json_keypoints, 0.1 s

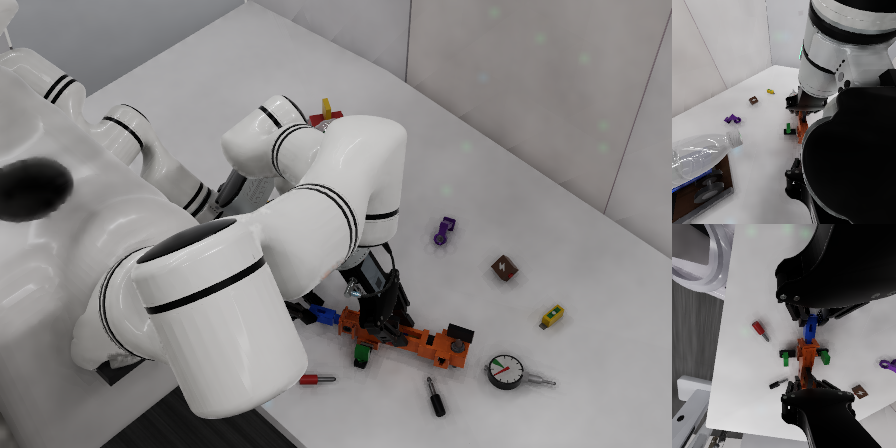R 338 -121 50, 22 -45 -87, 90 44 0, 25. L 286 -11 39, 31 -63 -71, -90 -44 0, 15. Camera -194 -531 1012, 47 46 -75, 70 -71 0
{"right": {"points": [312.3, -67.1, 154.4, 317.9, -130.5, 50.3, 358.4, -110.8, 50.1]}, "left": {"points": [248.8, 64.8, 124.1, 270.8, -19.0, 39.2, 302.0, -3.7, 39.3]}}

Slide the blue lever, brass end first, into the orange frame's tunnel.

{"right": {"points": [314.3, -73.1, 168.0, 320.2, -136.8, 64.1, 360.7, -117.3, 64.1]}, "left": {"points": [248.7, 64.8, 124.0, 277.3, -15.9, 39.3, 295.2, -7.0, 39.3]}}
